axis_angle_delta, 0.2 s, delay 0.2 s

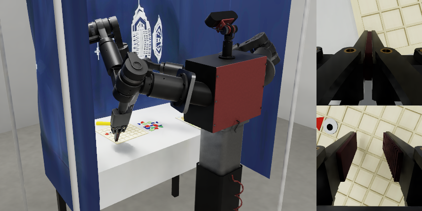R 605 77 51, 28 23 -93, 40 -91 -11, 33. L 489 194 23, 45 -10 -89, -22 -97 -1, 0. Camera -997 1147 850, 72 -60 -34, -64 -77 0

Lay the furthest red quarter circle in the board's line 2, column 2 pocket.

right position: 0.5 -7.2 0.2; rotation: -0.11 0.34 -0.94 28.2; gripper: 3.4
left position: -0.1 0.1 -0.2; rotation: 0.35 0.89 -0.28 0.4
